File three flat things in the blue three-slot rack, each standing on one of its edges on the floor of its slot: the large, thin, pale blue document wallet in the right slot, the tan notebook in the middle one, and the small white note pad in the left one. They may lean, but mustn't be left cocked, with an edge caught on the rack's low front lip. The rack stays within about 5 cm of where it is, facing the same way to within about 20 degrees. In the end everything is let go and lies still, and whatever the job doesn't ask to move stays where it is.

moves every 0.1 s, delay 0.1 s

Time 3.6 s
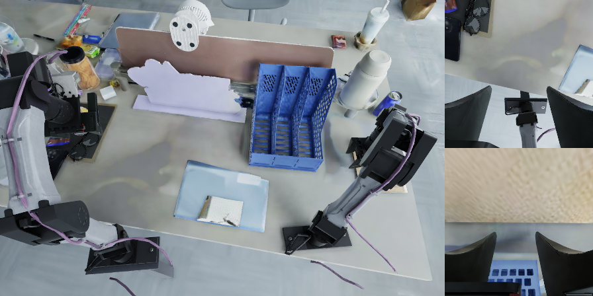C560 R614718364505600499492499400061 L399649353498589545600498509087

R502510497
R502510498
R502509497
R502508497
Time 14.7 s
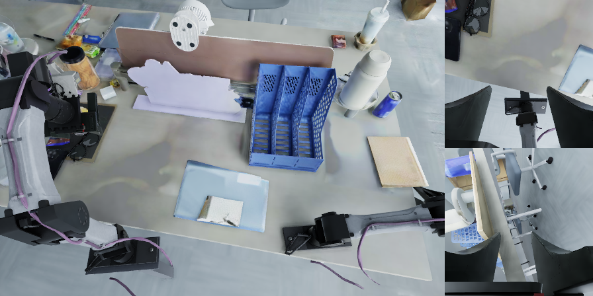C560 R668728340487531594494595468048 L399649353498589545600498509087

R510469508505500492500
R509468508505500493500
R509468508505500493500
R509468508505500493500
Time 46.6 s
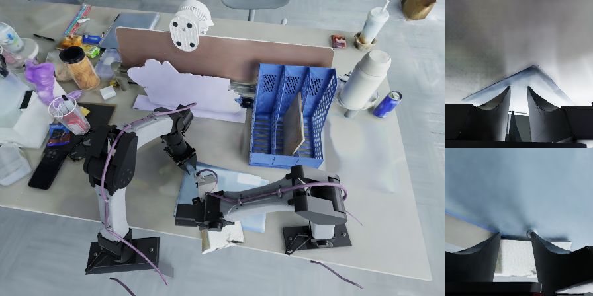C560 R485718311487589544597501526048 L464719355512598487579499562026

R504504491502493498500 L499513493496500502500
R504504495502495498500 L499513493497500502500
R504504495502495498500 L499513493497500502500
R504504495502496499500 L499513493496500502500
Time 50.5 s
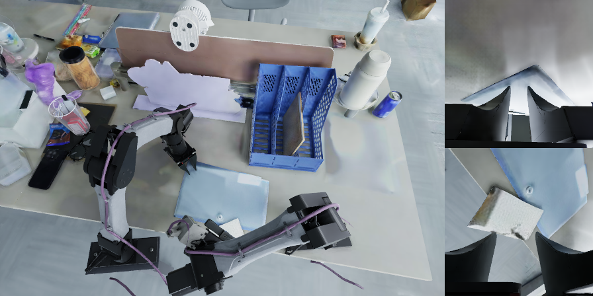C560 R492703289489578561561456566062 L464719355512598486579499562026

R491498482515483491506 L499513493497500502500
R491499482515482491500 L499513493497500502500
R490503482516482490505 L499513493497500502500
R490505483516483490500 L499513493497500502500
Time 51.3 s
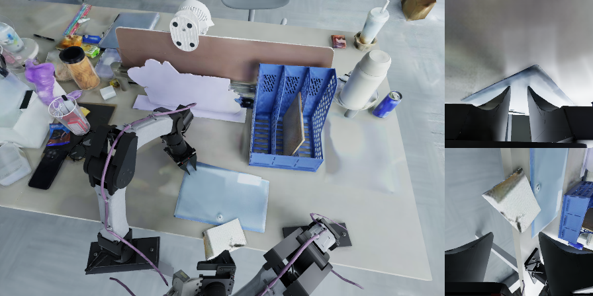C560 R494708276482561577517425564071 L464719355513598486579498562026

R487520486517484489500 L499513493497500502500
R486523486518484489500 L499513493497500502500
R485522494518486491500 L499513493497500502500
R484520501518487494500 L499513493497500502500
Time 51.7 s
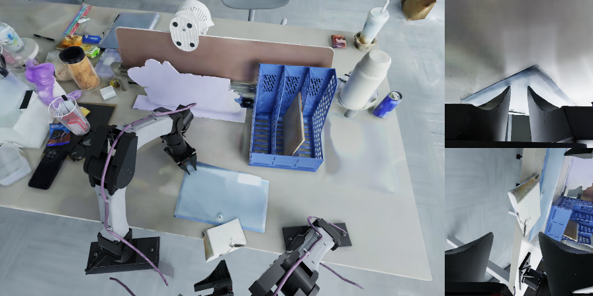C560 R493716271476550583496414551071 L464719355513598486579498562026

R482513512517490498500 L499513493497500502500
R479507520515493500500 L499513493497500502500
R479501524511495502500 L499513493497500502500
R480499526507497502500 L499513493497500502500
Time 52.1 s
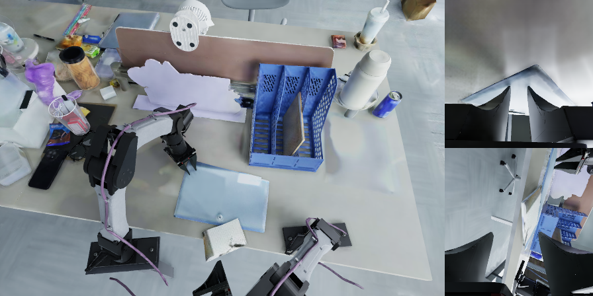C560 R490721273471538588487408536071 L464719355513598486579498562026

R484499526506498502500 L499513493497500502500
R489496519505498501500 L499513493497500502500
R489493514504498501500 L499513493497500502500
R489492512502498502500 L499513493497500502500
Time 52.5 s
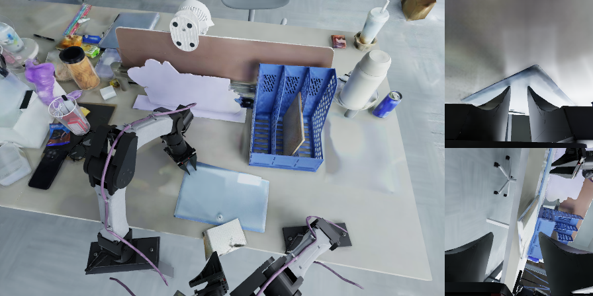C560 R487723280470534589487406532071 L464719355513598486579498562026

R489492512501498503500 L499513493497500502500
R489489513 L499513493497500502500
R489486511501499503500 L499513493497500502500
R488485510501499503500 L499513493497500502500
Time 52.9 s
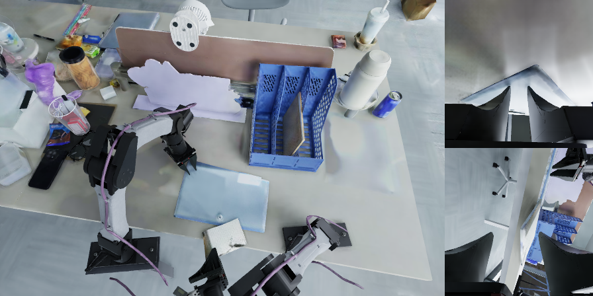C560 R487724283469534589485406531071 L464719355513598486579498562026

R488487510501500504500 L499513493497500502500
R489487508501500504500 L498513493497500502500
R490488505500500504500 L499513493497500502500
R491488503500499505500 L499513493497500502500
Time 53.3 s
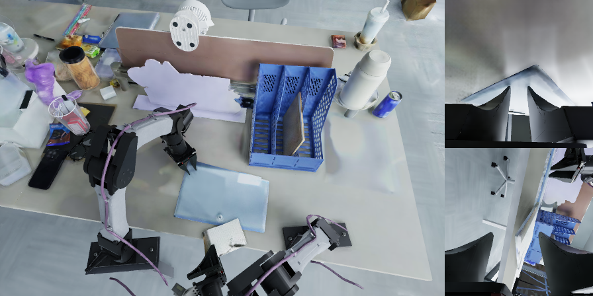C560 R486724285470534589484406530071 L464719355513598486579498562026

R491488502500499505500 L498513493497500502500
R492488502500500505500 L499513493497500502500
R491488502500500505500 L498513493497500502500
R491488502500500505500 L498513493497500502500
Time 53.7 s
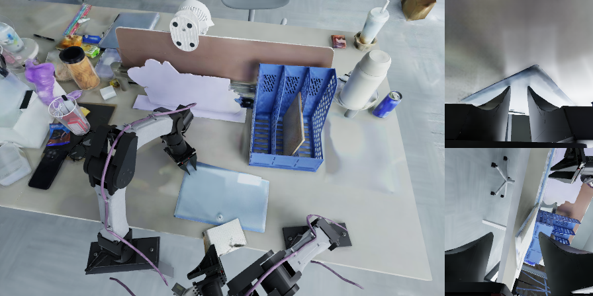C560 R486724285469534589484406530071 L464719355513598486579498562026

R491488502500500505500 L499513493497500502500
R491488502500500505500 L498513493497500502500
R491488502500500505500 L498513493497500502500
R491488502500500505500 L498513493497500502500
R492489501500500505500 L498513493497500502500
R493492500500500504500 L498513493497500502500
R495496499499500503500 L498513493497500502500
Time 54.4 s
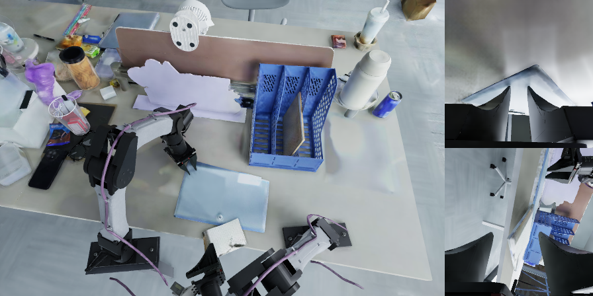C560 R485722286469533589486406529071 L464719355513598486579498562026

R496498499 L498513493497500502500
R496498499 L498513493497500502500
R496498499 L498513493497500502500
R497499499 L498513493497500502500
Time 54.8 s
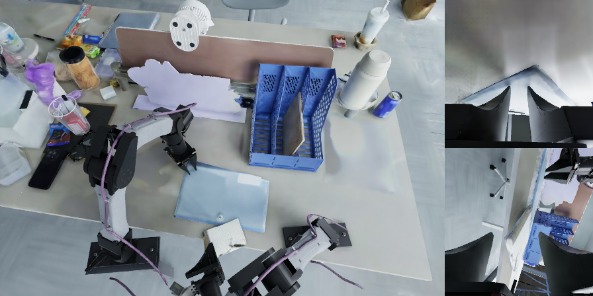C560 R484721286468532589486405529071 L465719355513598486579498562026

R497499498 L498513493497500502500
R497499499 L498513493497500502500
R497499498 L498513493497500502500
R497499498 L498513493497500503500
R497499499 L498513493497500503500
R497499499 L498513493497500502500
R497499499 L498513493497500503500
R496498498499500502474 L498513493497500503500
R496498498499500502474 L498513493497500503500
R496498498499500502460 L498513493497500503500
R496498498500500502460 L498513493497500503500
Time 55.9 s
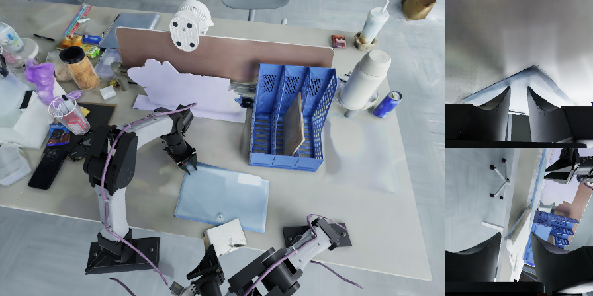C560 R484721286468532589486405529040 L465719355513598486579498562026

R496498498499500502466 L498513493497500503500
R497500499499500502487 L498513493497500503500
R502510498496503502495 L498513493497500503500
R505517497494504501500 L498513493497500503500
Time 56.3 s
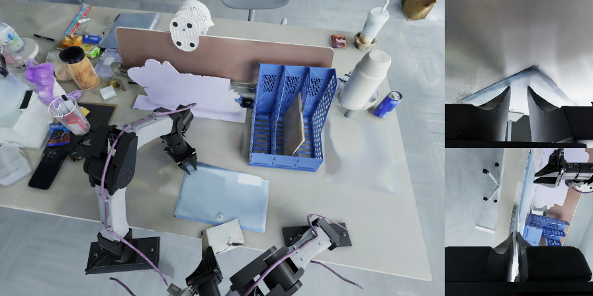C560 R482716286465528589485404524004 L465719355513598486579498562026

R505517497494504501500 L498513493497500503500
R505517497494504501500 L498513493497500503500
R506517497494505501497 L498513493497500503500
R506517497494505501497 L498513493497500503500
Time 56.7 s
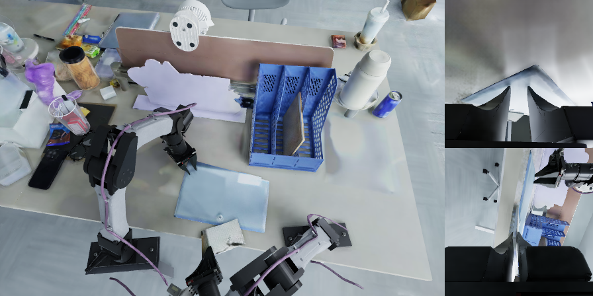C560 R482716286464528589485404524004 L465719355513598486579498562026

R505507497494505502497 L498513493497500503500
R505497497494505502497 L498513493497500503500
R504484500493505504497 L498513493497500503500
R503472503493505505497 L498513493497500503500
R501463515494506509497 L498513493497500503500
R501463525494506512497 L498513493497500503500
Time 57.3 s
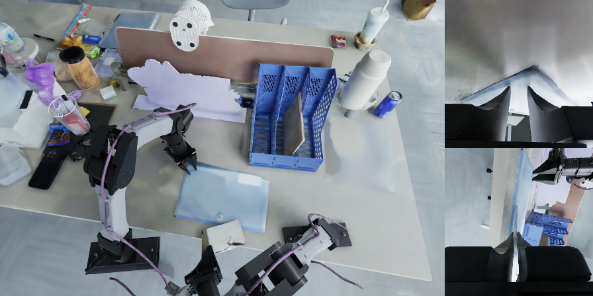C560 R482710287466531589490405530004 L465719355513598486579498562026

R503478521497505507497 L498513493497500503500
R504491512 L498513493497500503500
R504503504502500497497 L498513493497500503500
R505506501502499496497 L498513493497500502500
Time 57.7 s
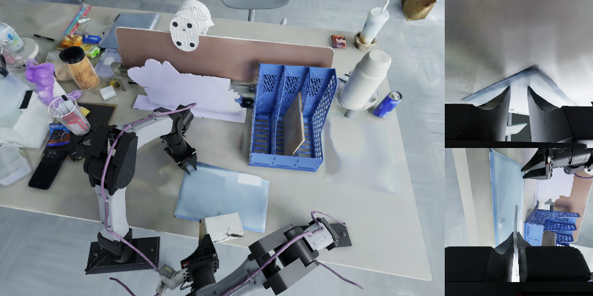C560 R481701293468533589504407536004 L465719355513598486579498562026

R505506501503499496497 L498513493497500503500
R504506501502499496497 L498513493497500503500
R504506500502499496497 L498513493497500503500
R504505500502499496497 L498513493497500503500
R504506500502499496497 L498513493497500503500
R504506500502499496497 L498513493497500503500
R504506500502499496497 L498513493497500503500
R504506500502499496497 L498513493497500503500
R504505500502499496497 L498513493497500503500
R503505500502499497497 L498513493497500503500
